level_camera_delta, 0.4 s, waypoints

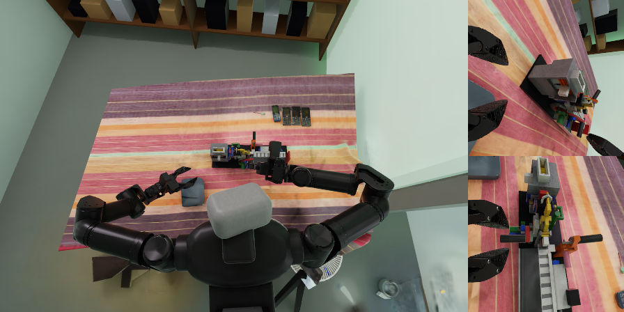R 87 1128 297, -32 88 34, 94 34 -2, 32. L -241 1201 274, 70 49 52, 60 -1 -80, 57. Camera 1286, -1 96 30, 100 2 0

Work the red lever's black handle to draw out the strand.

R490530511500500500501 L500500500500500500501
